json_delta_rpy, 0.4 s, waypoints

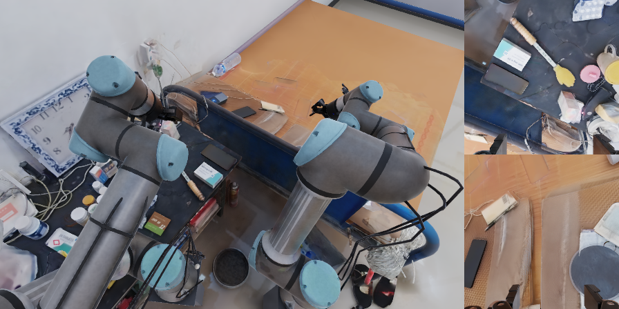R 672 -292 348, 34 29 -89, -54 -72 -44, 69. L 373 281 606, 46 0 -89, -1 100 -1, 88. Camera -120 29 1177, 56 4 -83, 10 -99 2

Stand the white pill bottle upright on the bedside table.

{"right": {"position": {"x": 90.3, "y": -152.6, "z": -105.3}, "rotation": {"roll": 5.8, "pitch": 11.1, "yaw": -31.8}, "grip": 0.79}}
